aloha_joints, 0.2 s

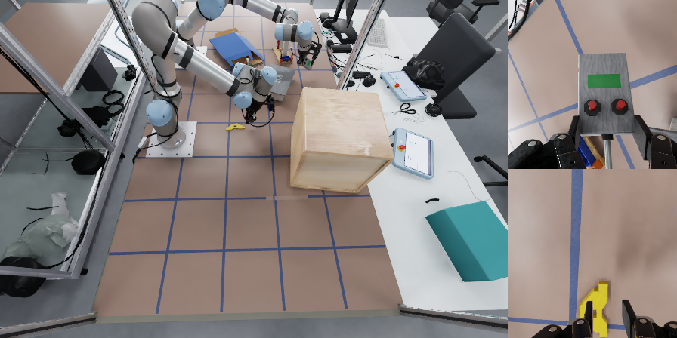R joints 86 -77 114 -108 -94 -10, 420 -291 68, -34 -4 -94, 12 -99 -1, 32. L joints -107 -139 -56 -71 121 12, 781 146 141, 21 49 -85, -41 -74 -53, 54. Camera 421 -1124 993, 3 49 -87, 100 -3 2
[-1.863, -2.423, -0.982, -1.242, 2.110, 0.213, 0.61, 1.495, -1.351, 1.998, -1.885, -1.647, -0.169, 0.36]

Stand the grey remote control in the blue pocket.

[-1.848, -2.422, -0.970, -1.338, 2.151, 0.325, 0.15, 1.495, -1.351, 1.998, -1.885, -1.647, -0.169, 0.36]
